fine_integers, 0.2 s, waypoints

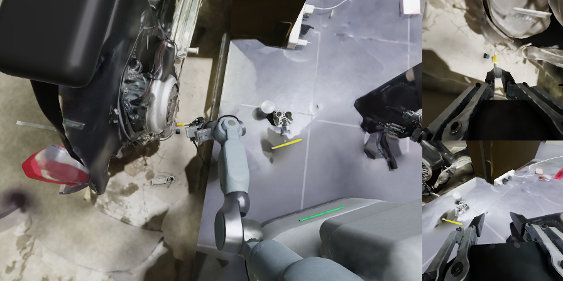R 301 -325 391, 78 22 -59, 28 -96 1, 59. L 513 336 151, 40 41 -82, 91 -7 41, 14. Camera 227 324 1284, 17 -5 -98, -30 -96 0
30138,-32474,39112,-26671,-3958,-13624,5881,51285,33584,15104,-20966,-21370,-9517,1418

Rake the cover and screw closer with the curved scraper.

30140,-32470,39124,-26674,-3964,-13629,6015,51817,33227,14699,-21021,-21121,-9416,51
